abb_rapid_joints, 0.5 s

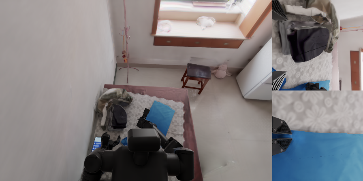R joints -26 -6 48 -69 -77 18 -68, 471 -51 40, 39 -17 -90, -39 -92 0, 9. L joints 58 11 5 -143 8 23 -3, 276 223 206, 82 -14 -56, -16 -99 1, 103. Camera -114 24 1466, 56 2 -83, 6 -100 1
T_ROB_R: MoveAbsJ [-26.4,-5.8,47.6,-69.1,-77.2,18.2,-67.7], vmax, fine, tool0;
T_ROB_R: g_MoveTo 9.0;
T_ROB_L: MoveAbsJ [57.6,11.3,5.2,-143.0,8.0,22.6,-3.5], vmax, fine, tool0;
T_ROB_L: g_MoveTo 103.0;

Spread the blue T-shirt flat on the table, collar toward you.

T_ROB_R: MoveAbsJ [-30.7,-3.8,56.6,-69.9,-80.9,21.1,-68.2], vmax, fine, tool0;
T_ROB_R: g_MoveTo 0.0;
